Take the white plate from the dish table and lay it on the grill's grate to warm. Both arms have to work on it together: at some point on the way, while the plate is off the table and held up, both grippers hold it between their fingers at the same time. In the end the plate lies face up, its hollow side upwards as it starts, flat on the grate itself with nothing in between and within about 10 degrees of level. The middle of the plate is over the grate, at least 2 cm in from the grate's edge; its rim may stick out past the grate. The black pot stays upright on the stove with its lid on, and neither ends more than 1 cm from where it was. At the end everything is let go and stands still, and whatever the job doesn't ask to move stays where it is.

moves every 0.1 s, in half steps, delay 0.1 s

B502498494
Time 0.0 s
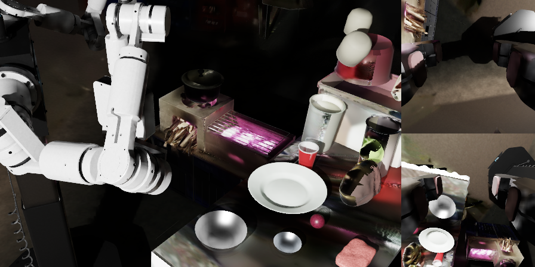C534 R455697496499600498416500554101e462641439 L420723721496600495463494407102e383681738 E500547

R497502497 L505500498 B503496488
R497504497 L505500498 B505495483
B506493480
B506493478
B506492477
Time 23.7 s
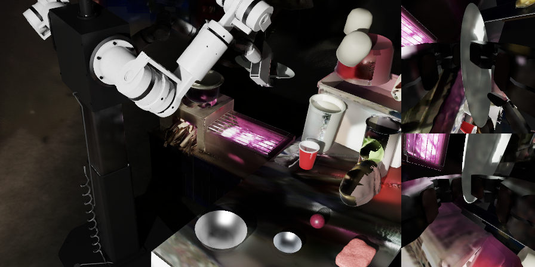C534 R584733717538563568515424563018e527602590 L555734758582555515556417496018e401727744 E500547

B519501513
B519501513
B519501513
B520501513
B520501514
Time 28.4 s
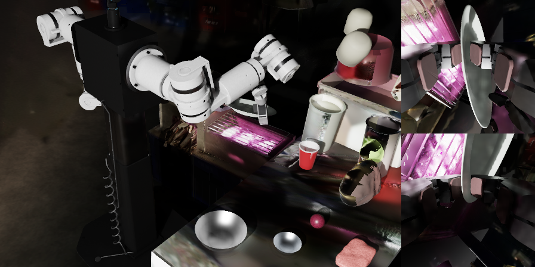C534 R582809752517570570499429571018e561664630 L542809782574555539554417512018e379765735 E500547

R500562500 L499562501
R499562501 L499562499
R500556500 L497554500
R500550500 L500548500
R500542500 L500542500
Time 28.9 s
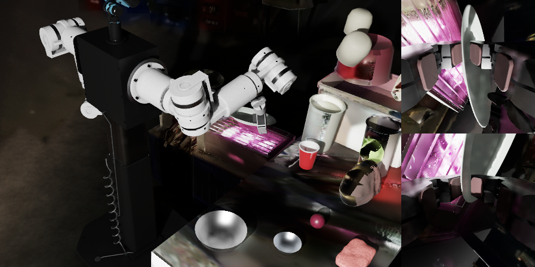C534 R582823751517570569499430572018e560676631 L542823782574555539555417512018e379777737 E500547

R500536500 L500536500e504546517
R500534500 L500532500e502542518
R500530500 L501528501
R500528500 L500526500
R500522500 L499524501
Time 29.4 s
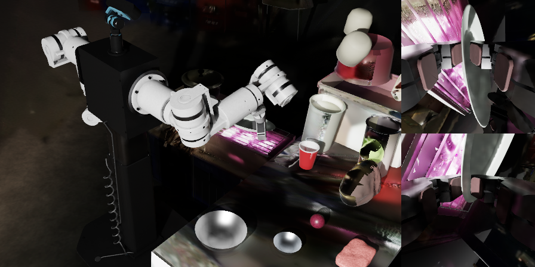C534 R582831752516569570498429570018e562686629 L542831782574555539555417512018e379786739 E500547

R500524500 L501524501
R503520500 L500520500
R500520500 L500520500
R499518499 L499516499
R501514501500500500506 L500514500499500499505
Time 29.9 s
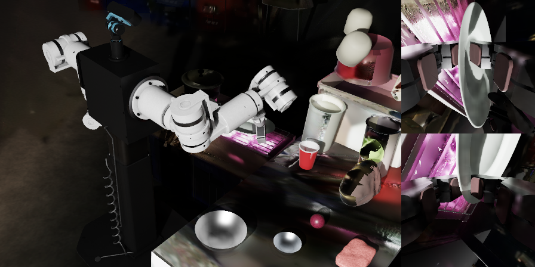C534 R582836751517569570499429570018e562691628 L542836782574555539555417512018e379791739 E500547

R500506500500500500506 L500508500500500500505
R499504501500500500511 L500506500499498501511
R500504500500500500512 L500504500499498501512
R500504500501500501509 L500502500500500500509
R500504500501500501511 L500504500500500500512
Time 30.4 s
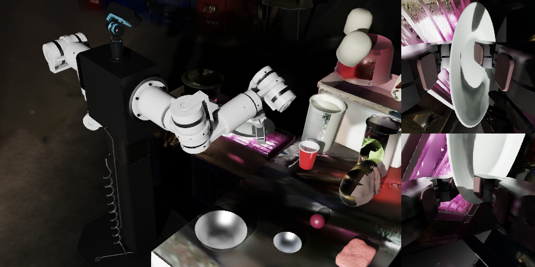C534 R582837751516570570499430571039e562692629 L542837782574555539555417512039e378792739 E500547

R508502491e516510482 L490504505e489510509
R513502482e523510472 L482500508e479512511
R513500474 L471502506
R510498466 L462498501
R499494456 L457498485
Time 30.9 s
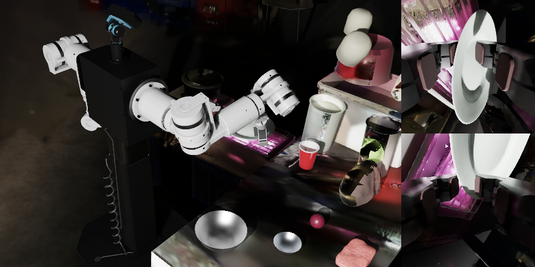C534 R584837746516569570498429571040e567692623 L537837783574555539555417513041e374794740 E500547

R488490451 L456492474
R476478452 L460482464
R471468455e532488440 L462472458
R468458463500498500514e528484442 L471462460499500499516e482508460
R475450472501500501514 L480454466499500499513e494506456
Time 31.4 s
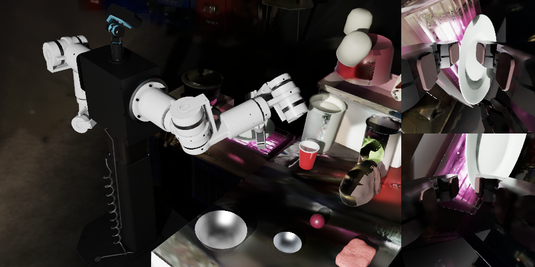C534 R578830734516570570497429571049e573687611 L526830774574555539555417512047e367796735 E500547

R486448482500502500536 L486452477499500499536
R490448491500500500533 L495450485499500499533
R494454497501500499527e504476474 L500458492500500500528
R500462500500500500517e506484476 L501464496500500500517e516500479
R500482500501500501506 L501480499500500500505e509500481
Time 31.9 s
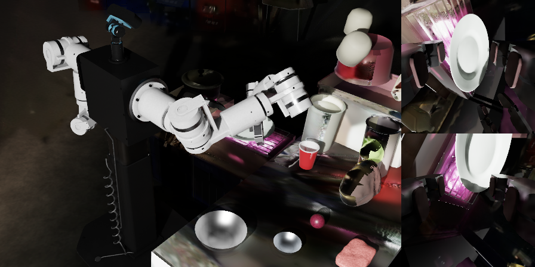C534 R574818731516570570497429571101e574679605 L524818770574555539555417511101e369796730 E500547

R504494501 L500494500
Re496494507
Re495492509
hold
hold
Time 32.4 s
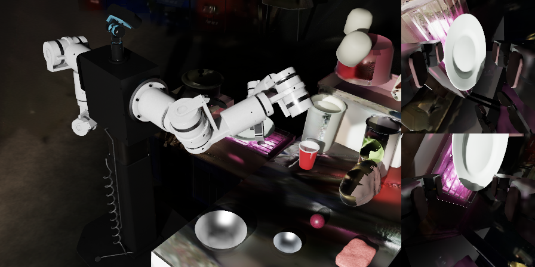C534 R576817731517569571497429570101e575678603 L525816770574554539555417512100e370796728 E500547

hold
hold
hold
hold
hold
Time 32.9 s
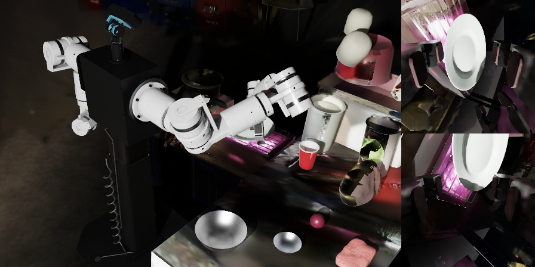C534 R576817731517569571498429570101e575678603 L525817770574554539555417512100e370796728 E500547

hold
hold
hold
hold
hold
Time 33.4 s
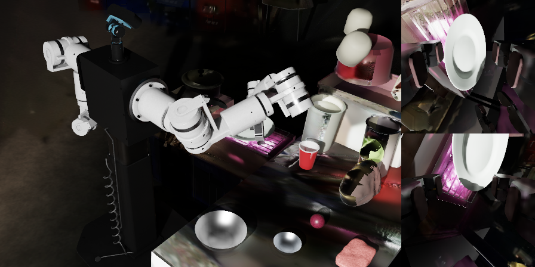C534 R576817731517569571498429570101e575678603 L525817770574554539555417512100e370796728 E500547

hold
hold
hold
hold
hold
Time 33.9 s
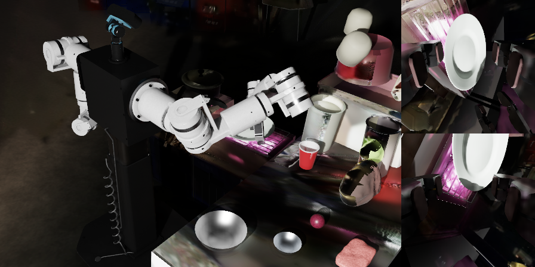C534 R576817731517569571498429570101e575678603 L525817770574554539555417512100e370796728 E500547

done
